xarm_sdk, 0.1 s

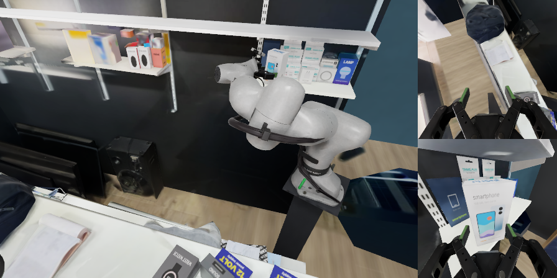R 381 -763 337, -37 -91 -18, -93 37 0, 91. L 354 533 394, 51 -2 -86, 1 -100 2, 91. Camera -55 363 814, 47 -62 -63, -80 -60 0
right.set_servo_cartesian([380.8, -762.8, 336.6, 178.5, -79.9, -110.4])
right.set_gripper_position(850)
left.set_servo_cartesian([353.6, 533.1, 393.6, 178.4, -30.8, 1.3])
left.set_gripper_position(848)

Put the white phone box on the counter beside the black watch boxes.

right.set_servo_cartesian([380.9, -764.7, 335.6, 180.0, -79.8, -111.1])
